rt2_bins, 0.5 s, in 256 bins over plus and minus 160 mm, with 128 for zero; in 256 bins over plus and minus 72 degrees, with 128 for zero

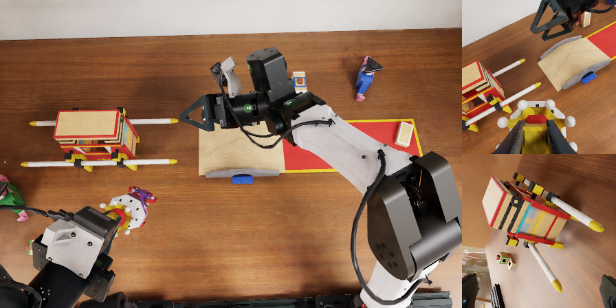R 390 89 186, 10 90 -43, 45 -42 -79, 86. L 153 200 316, 79 -32 -52, -46 -87 -16, 16. Camera 66 30 793, 36 -1 -93, -3 -100 0

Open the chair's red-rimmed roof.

0 134 180 129 138 71 147 22 145 195 128 129 151 163 255
